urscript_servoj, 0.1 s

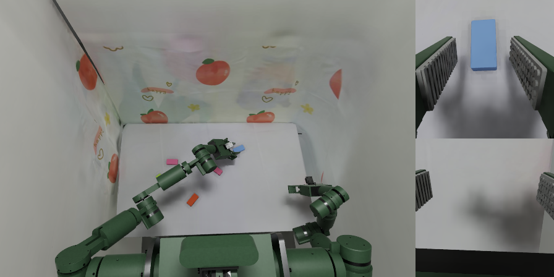R joints 122 -86 72 134 17 -145 -150, 321 -417 129, 31 3 -95, 4 -100 -2, 85. L joints -129 -118 146 -51 -18 54 9, 560 -142 56, 32 -56 -76, -91 -40 -10, 47. Camera 41 21 1271, 43 -1 -90, -3 -100 0
servoj([2.1339, -1.5083, 1.2509, 2.3431, 0.2913, -2.5300, -2.6254]) # right
rq_move(0) # right
servoj([-2.2455, -2.0591, 2.5449, -0.8897, -0.3200, 0.9395, 0.1595]) # left
rq_move(114) # left

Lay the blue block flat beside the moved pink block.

servoj([-2.2495, -2.0779, 2.5407, -0.8234, -0.3223, 0.8931, 0.1763]) # left
rq_move(106) # left
